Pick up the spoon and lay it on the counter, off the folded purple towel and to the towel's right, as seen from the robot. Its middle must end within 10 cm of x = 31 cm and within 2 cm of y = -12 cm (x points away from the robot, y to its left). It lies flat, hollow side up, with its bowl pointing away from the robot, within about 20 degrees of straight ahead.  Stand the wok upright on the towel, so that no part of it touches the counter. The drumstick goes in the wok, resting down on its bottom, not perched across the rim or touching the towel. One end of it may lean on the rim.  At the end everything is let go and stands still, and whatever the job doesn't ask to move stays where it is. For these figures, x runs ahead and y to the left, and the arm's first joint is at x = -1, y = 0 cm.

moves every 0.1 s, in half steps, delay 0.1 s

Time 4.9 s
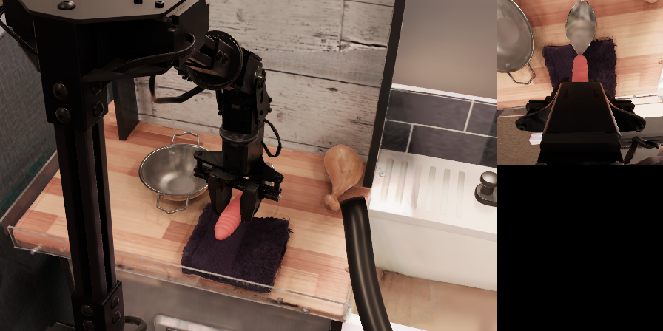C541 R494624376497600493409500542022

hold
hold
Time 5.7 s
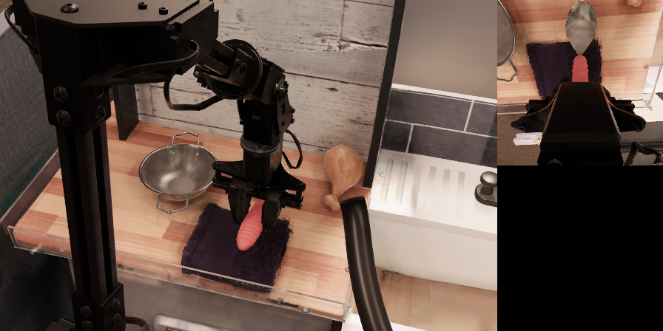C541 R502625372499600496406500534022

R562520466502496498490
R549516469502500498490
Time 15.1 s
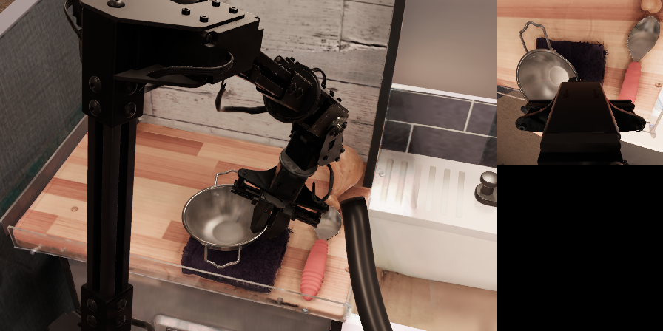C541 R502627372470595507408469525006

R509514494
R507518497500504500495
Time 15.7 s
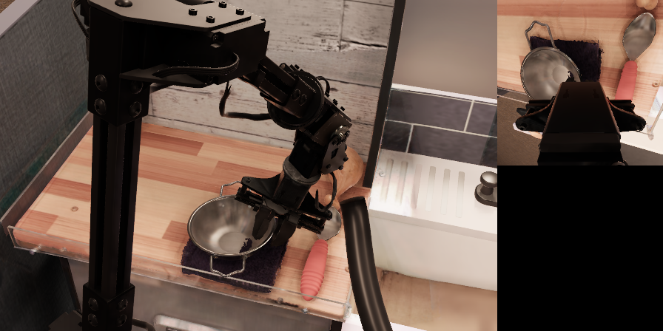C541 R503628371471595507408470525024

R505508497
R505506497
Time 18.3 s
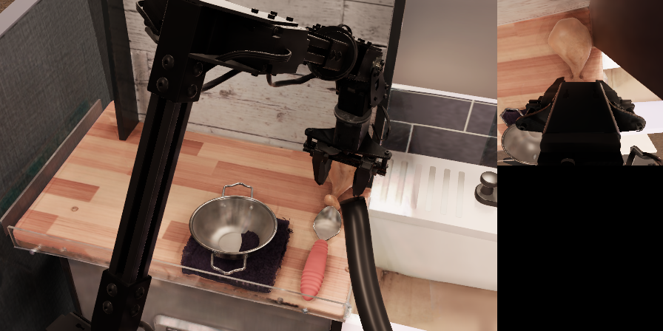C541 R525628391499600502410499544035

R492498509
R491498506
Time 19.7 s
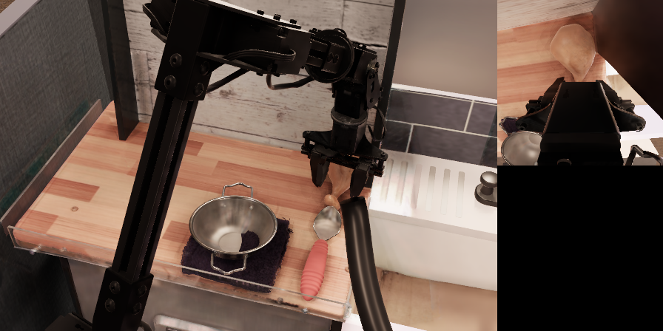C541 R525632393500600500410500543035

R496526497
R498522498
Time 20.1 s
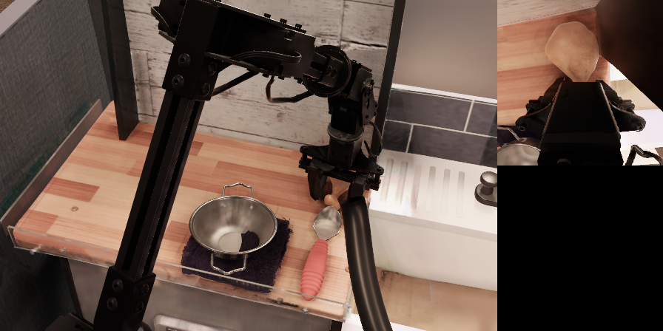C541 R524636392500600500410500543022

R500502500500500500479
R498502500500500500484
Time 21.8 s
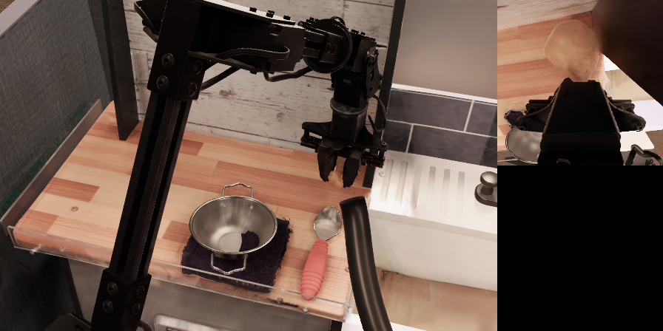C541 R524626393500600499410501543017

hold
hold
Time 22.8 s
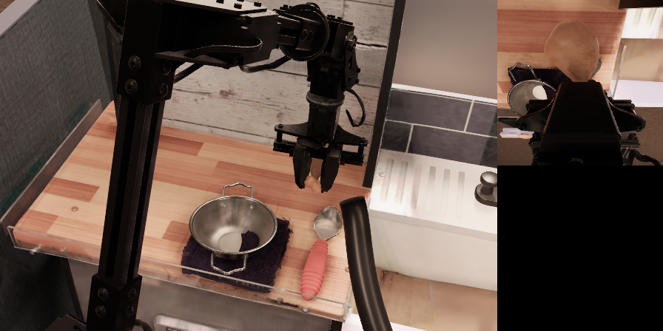C541 R515620383496598483403500525017

R460492457479472504490
R451494449475470503490
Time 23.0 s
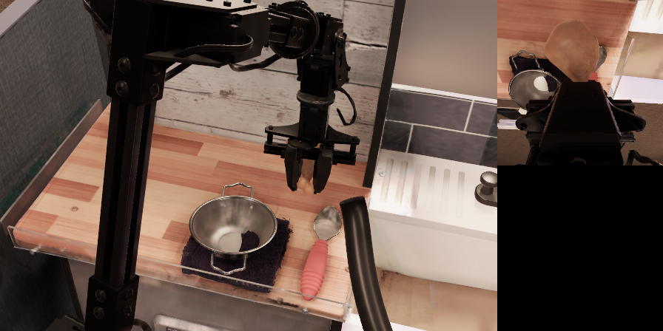C541 R511619378496597475401500517017

R451496451475468501490
R453498452475468501490
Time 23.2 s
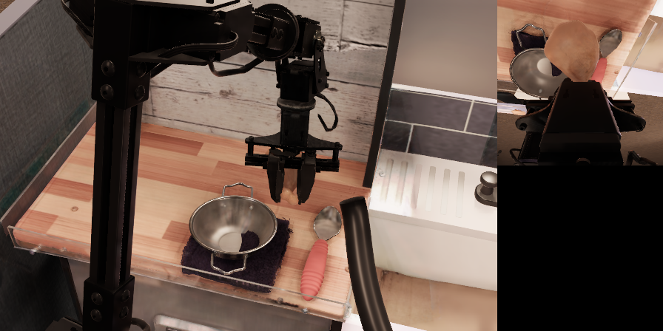C541 R506619373498594466400500507017

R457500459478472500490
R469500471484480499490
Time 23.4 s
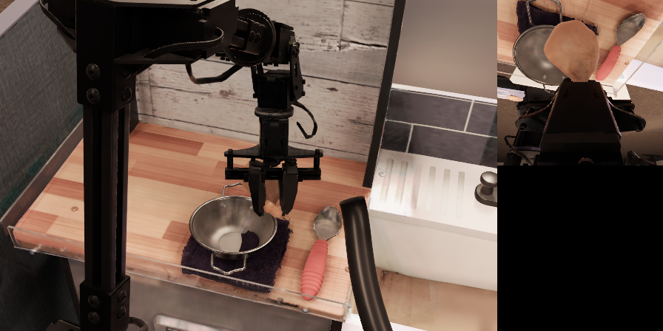C541 R502619369502591459400500497015

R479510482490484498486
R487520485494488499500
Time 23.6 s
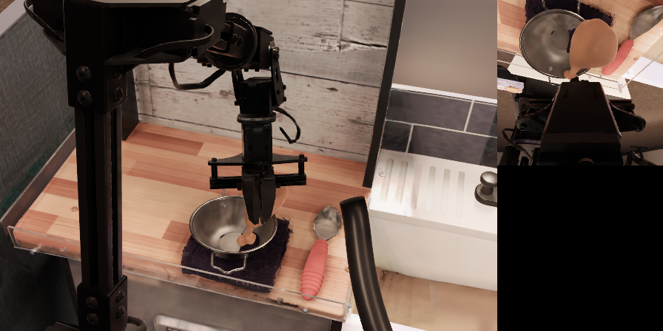C541 R500619367504589455400501492000

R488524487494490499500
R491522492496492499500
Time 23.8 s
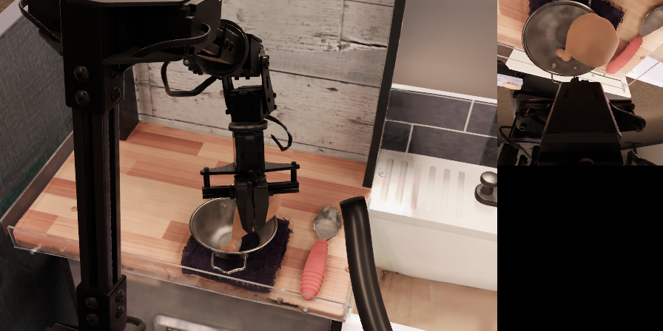C541 R498620365505588454401500489000

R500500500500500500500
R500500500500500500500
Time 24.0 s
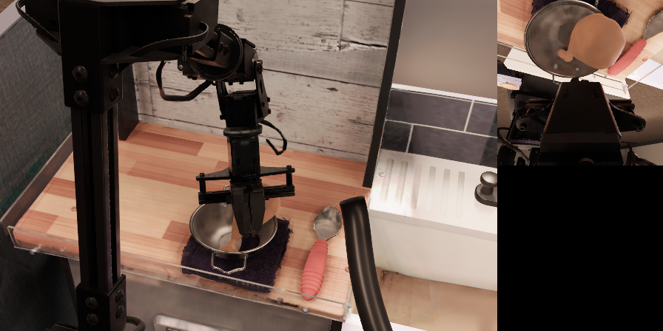C541 R498621365506588454401500488000

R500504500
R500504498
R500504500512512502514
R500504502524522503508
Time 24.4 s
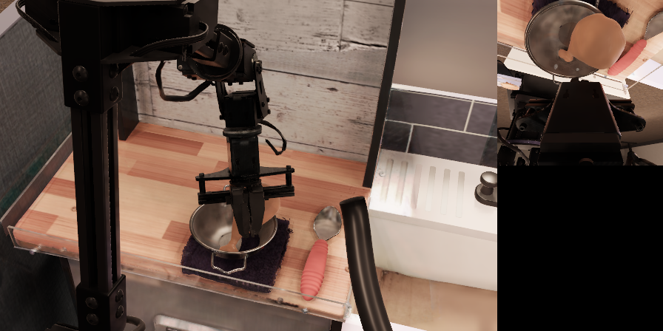C541 R497621365505589455401500488003

R500502502530528502508
R500500502530530502500
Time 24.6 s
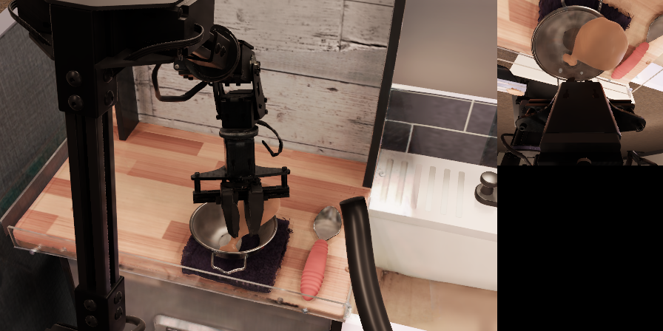C541 R496621366502593464400500495009

R502502500530530502508
R502502500529530500506
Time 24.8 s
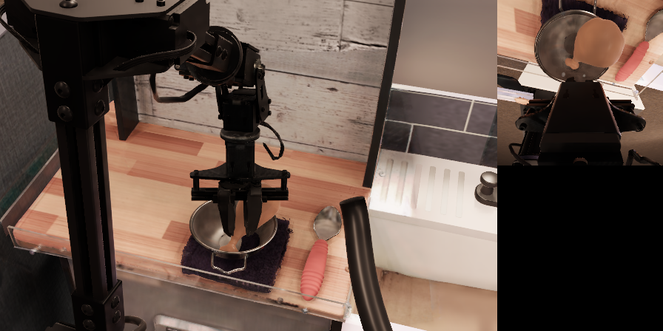C541 R495621367497597476400499506015

R500502500527530497508
R500502502529528498505
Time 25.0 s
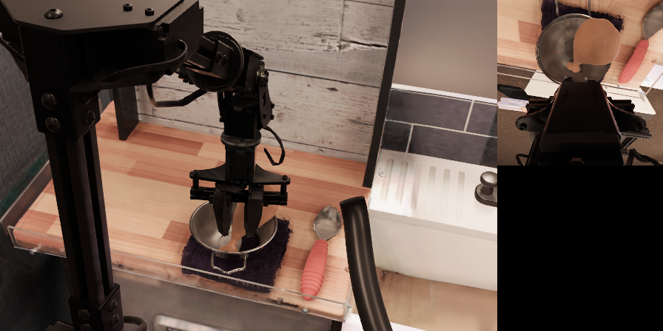C541 R494622367496599486401499515020

R500504502529526498507
R502504500527528495500
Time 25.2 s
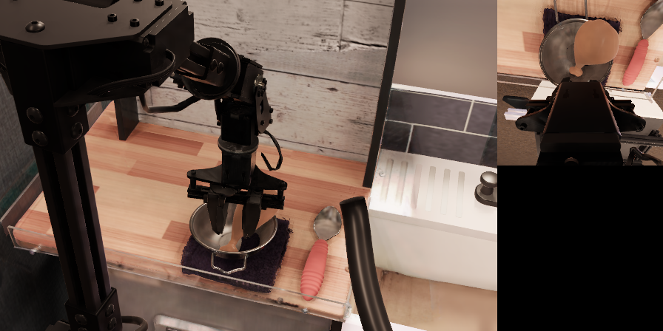C541 R494622368496600494402498521023

R499502504527526495506
R495502505525522495500
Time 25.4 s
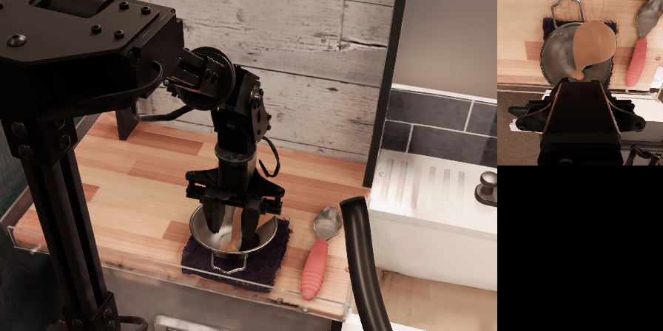C541 R493622368498600504404497528027

R498502502517516495500
R498504502520518494500
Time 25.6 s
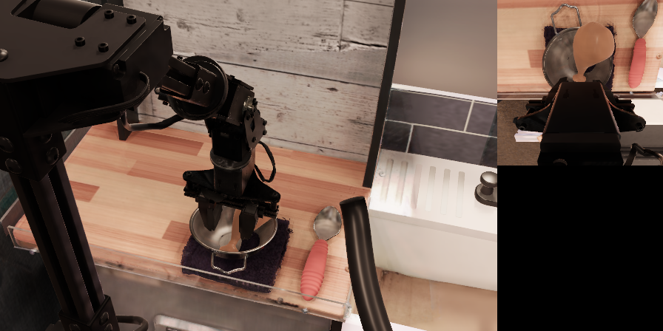C541 R493622369500599510406497533028

R497504505526522493500
R497504504524524491505
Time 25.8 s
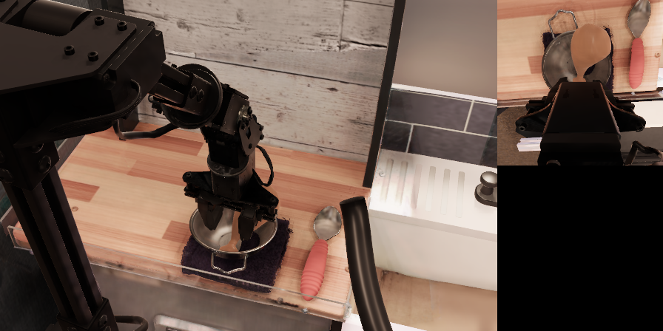C541 R493623369504598519409496541028

R499504504525524489505
R496504501514508491500
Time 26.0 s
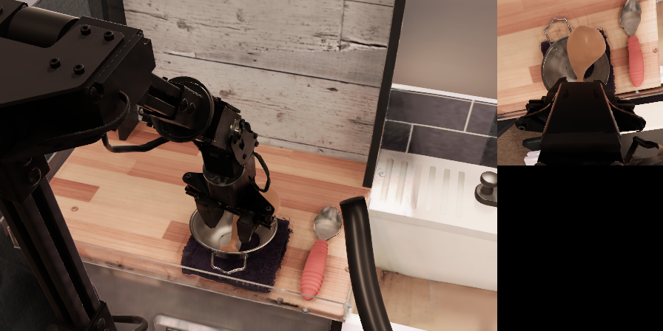C541 R494623370510596527414495551033

R496502499
hold
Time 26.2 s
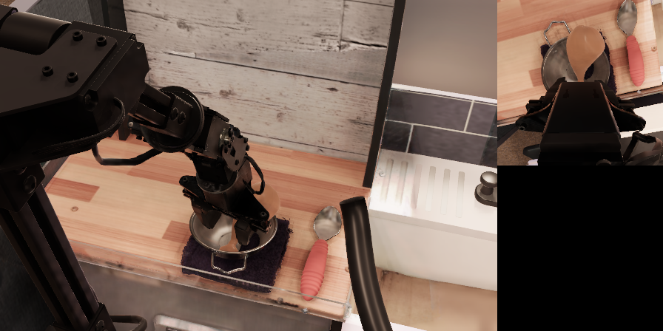C541 R493623370511595528414495551033

hold
hold
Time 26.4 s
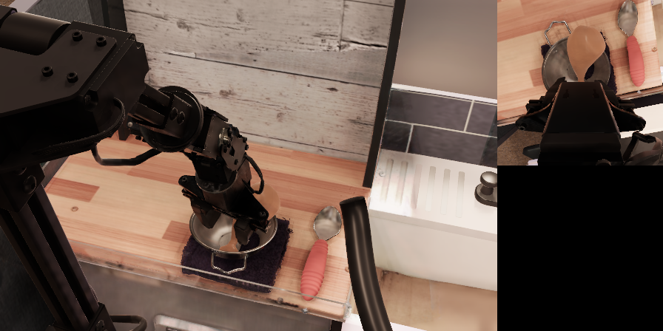C541 R493623370511595528414495551033

R502516502
R501528504498500498500
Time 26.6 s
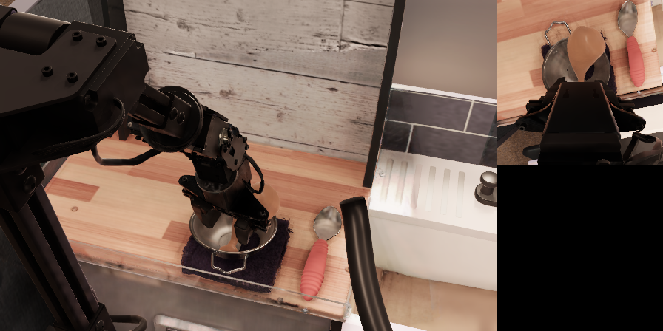C541 R493623371513594531414495550033

R500528500
R500528500
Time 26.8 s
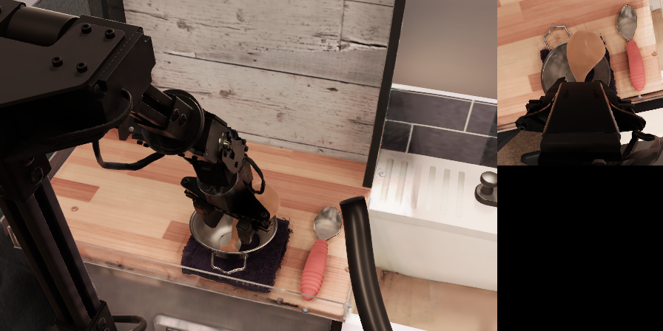C541 R494625371513594530414496551033

R502524500
R500518500
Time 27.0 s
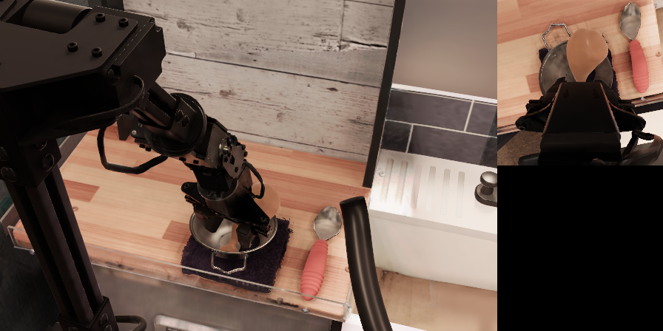C541 R494628371513595530414496550033

R500516498
R502518500
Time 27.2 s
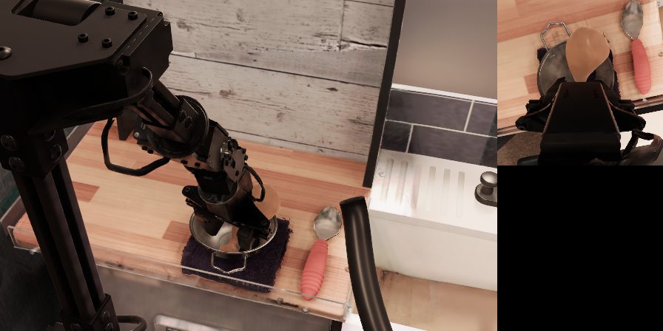C541 R494628372513595530414496550033

R500516498
R505514497498502500496
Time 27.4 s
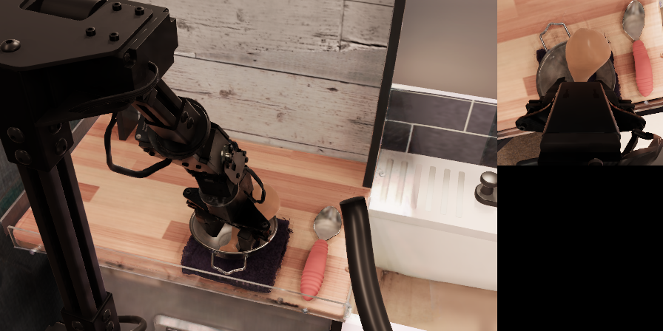C541 R494630372513594530414496550032

R507516495498504500500
R507516495
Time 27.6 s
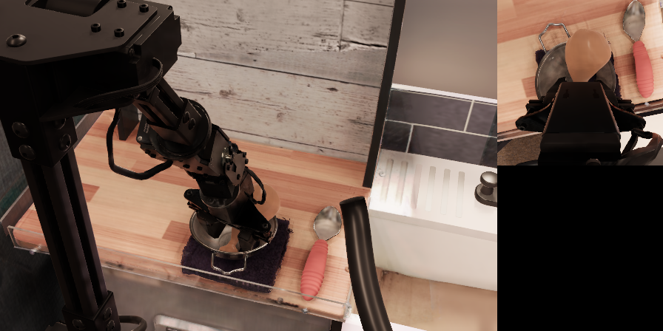C541 R494630372514594530414497551030

R505510495498504502471
R505508495498504502471
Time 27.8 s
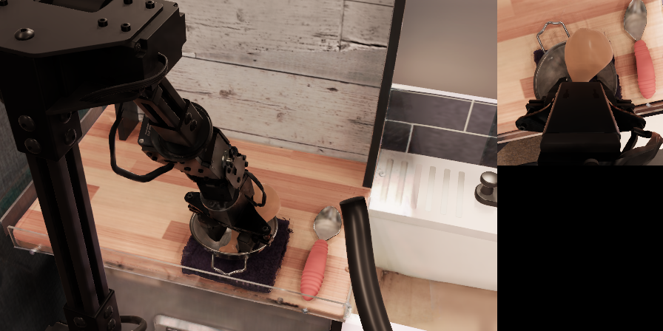C541 R494631372514595530414497551019

R503506496498502500482
R503506496498502500483
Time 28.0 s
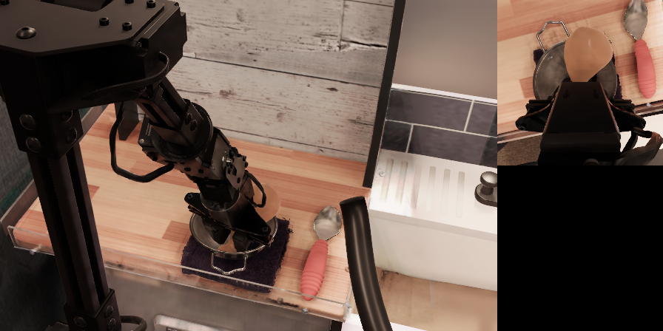C541 R494631372514595530414497551018

R503504496498502502483
R503504495
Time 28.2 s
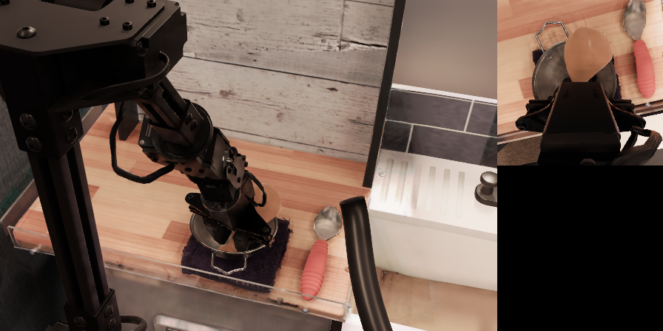C541 R494631372514595529414497551018

R501504496
R500504498
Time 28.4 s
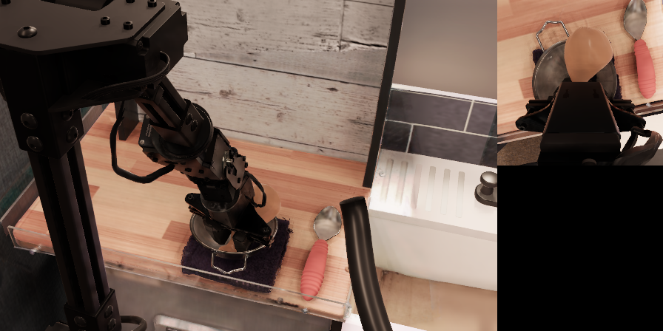C541 R494631372514595529414497551018

hold
R498486498493500505490
R496470499488500508490
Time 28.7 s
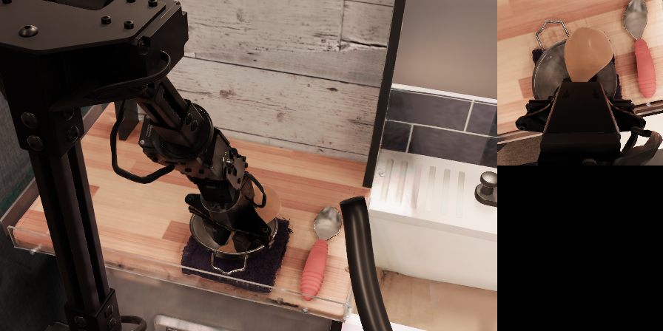C541 R494631372512595527414497551018

R496468497479498512490
R496472497474496515490
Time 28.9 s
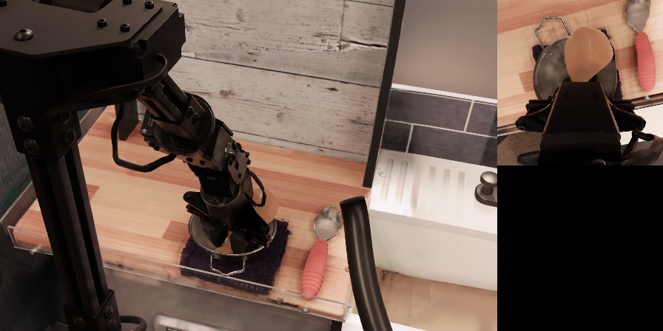C541 R493629370507598517413498550018

R498474500474498517490
R498476498474498515490
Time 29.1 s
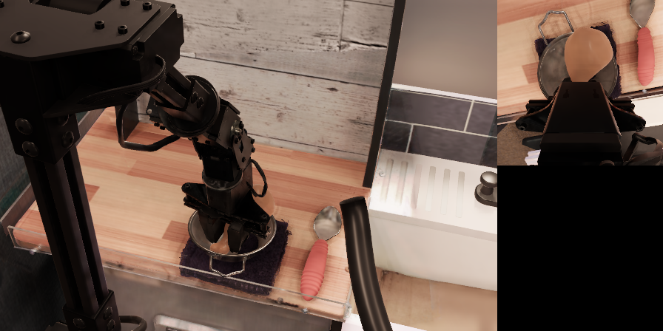C541 R492626369500600505413498548018

R495482497473496515490
R486488497471492514490
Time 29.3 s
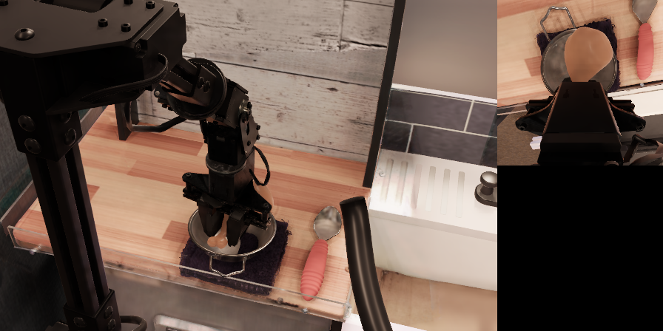C541 R491625369496600497412498548018

R487492495471492513490
R487494493469494512490
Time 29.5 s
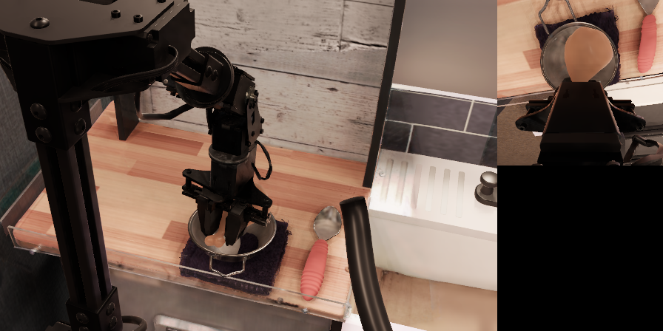C541 R491624368491599486412499547018

R487496493469494512490
R487496493471494513490
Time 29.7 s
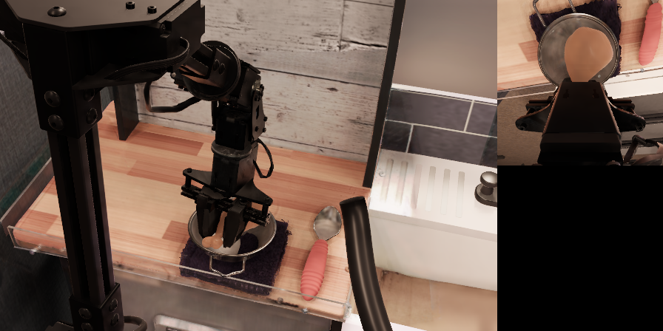C541 R490624366487596474412501547018

R490498498482494509490
R488498498482494509490
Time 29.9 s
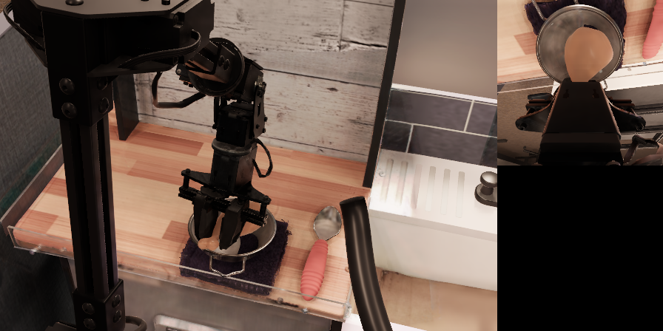C541 R489624365484592465411502546018

R485494493475492511490
R488496498482494509490
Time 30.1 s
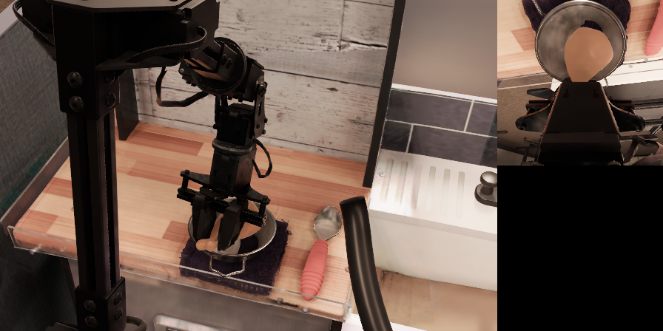C541 R488624364482589458410502544018

R493498503493496505490
R495496503
